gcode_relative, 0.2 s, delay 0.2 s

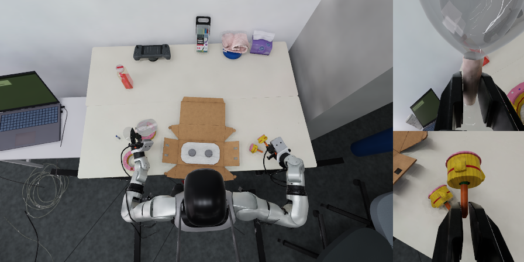R 236 -320 105, 64 29 -71, 47 -88 6, 7. L 333 297 137, 98 18 12, 21 -66 -72, 14. Camera 34 27 1016, 31 -1 -95, -4 -100 0

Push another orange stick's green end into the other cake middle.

T1 G91 G1 X-11.8 Y-22.9 Z-9.5 A1.2 B0.8 C-5.0 S0.0
T2 G91 G1 X-10.1 Y21.3 Z-1.3 A-5.3 B-0.7 C2.4 S0.0
